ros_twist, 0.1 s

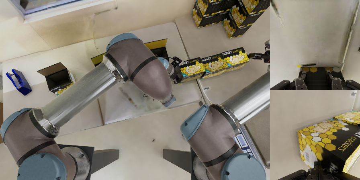R 630 -673 94, 38 66 -65, -19 74 64, 0. L 519 -247 38, 12 -48 -87, 97 25 0, 43. Camera 76 -2 1160, 30 3 -95, 0 -100 -3

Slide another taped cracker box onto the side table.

right_twist: {linear: {x: 0.010, y: -0.040, z: -0.024}, angular: {x: 0.00, y: 0.00, z: 0.00}}
right_gripper: {position: 0.000}
left_twist: {linear: {x: 0.008, y: -0.025, z: 0.005}, angular: {x: 0.00, y: 0.00, z: 0.00}}
left_gripper: {position: 0.044}
